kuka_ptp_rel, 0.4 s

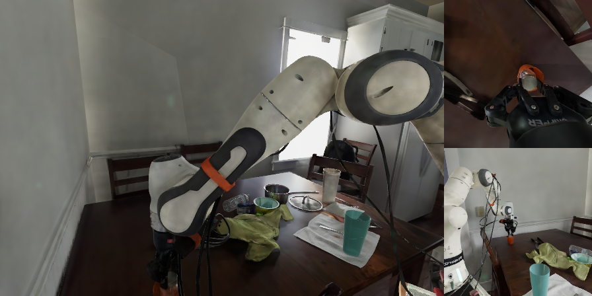R joints 21 35 0 -103 1 139 10, 611 232 104, 0 0 -100, -20 98 0, 42. Camera 200 552 586, 59 -78 -21, -79 -61 3

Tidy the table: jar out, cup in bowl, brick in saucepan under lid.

PTP_REL {A1 -0.02, A2 -3.85, A3 0.02, A4 -0.24, A5 -0.09, A6 -3.64, A7 0.09}
GRIP(2.1)
